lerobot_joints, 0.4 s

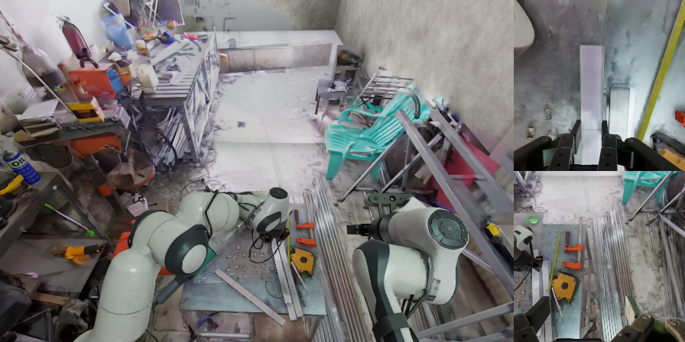R joints -6 -65 -6 -161 0 126 -10, 353 -362 414, 52 0 -85, 0 -100 0, 88. L joints -21 40 -19 -101 16 136 -60, 510 -90 37, -3 1 -100, 21 -98 -2, 27. Camera -75 -44 1107, 70 3 -71, 2 -100 -2
{"right_j1.pos": -6.1, "right_j2.pos": -65.1, "right_j3.pos": -6.0, "right_j4.pos": -160.9, "right_j5.pos": -0.2, "right_j6.pos": 125.9, "right_j7.pos": -9.6, "right_grip.pos": 100, "left_j1.pos": -20.9, "left_j2.pos": 39.8, "left_j3.pos": -19.1, "left_j4.pos": -101.0, "left_j5.pos": 15.8, "left_j6.pos": 135.5, "left_j7.pos": -59.6, "left_grip.pos": 30}

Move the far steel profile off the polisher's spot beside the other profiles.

{"right_j1.pos": -6.1, "right_j2.pos": -65.1, "right_j3.pos": -6.0, "right_j4.pos": -160.9, "right_j5.pos": -0.2, "right_j6.pos": 125.9, "right_j7.pos": -9.6, "right_grip.pos": 100, "left_j1.pos": -22.3, "left_j2.pos": 42.1, "left_j3.pos": -18.1, "left_j4.pos": -98.3, "left_j5.pos": 17.0, "left_j6.pos": 136.7, "left_j7.pos": -60.5, "left_grip.pos": 0}
